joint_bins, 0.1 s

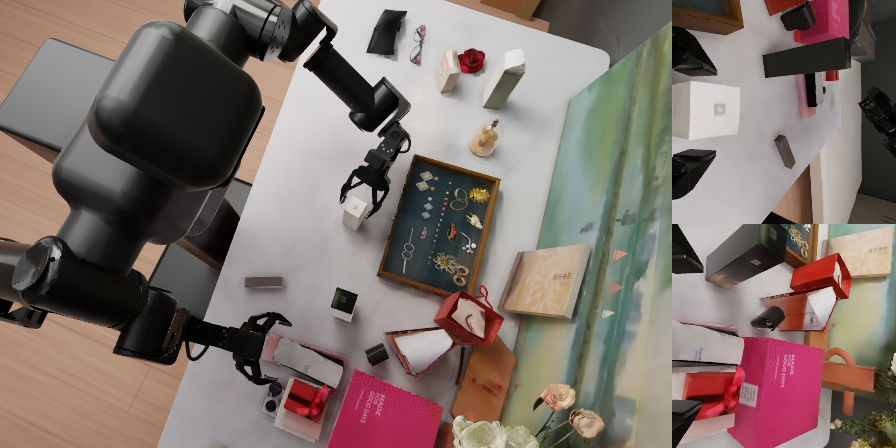R joints 61 -10 -1 -142 -4 28 3, 248 -224 181, 79 12 -60, 16 -99 1, 107. L joints 9 39 -21 -81 5 -23 -75, 254 161 104, -16 -86 -48, -98 18 1, 69. Camera 341 -170 1198, -10 24 -96, 92 39 0

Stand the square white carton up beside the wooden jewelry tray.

128 128 128 128 128 128 128 255 128 128 128 128 128 128 128 65
